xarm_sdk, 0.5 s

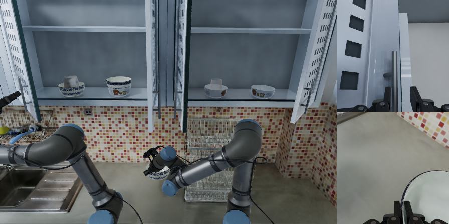R 398 121 196, 53 41 -75, 70 -70 11, 8. L 171 657 757, 1 -88 47, -100 -1 0, 28. Camera -774 10 1057, 93 -1 -37, -1 -100 0
right.set_servo_cartesian([397.6, 120.9, 196.2, 171.5, -41.0, 50.5])
right.set_gripper_position(79)
left.set_servo_cartesian([170.9, 656.9, 757.5, -0.5, -62.0, 91.2])
left.set_gripper_position(276)

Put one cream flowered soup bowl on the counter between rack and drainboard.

right.set_servo_cartesian([445.6, 120.8, 101.4, 164.5, -50.1, 36.1])
right.set_gripper_position(2)
left.set_servo_cartesian([170.6, 656.8, 757.7, -0.6, -62.0, 91.3])
left.set_gripper_position(272)
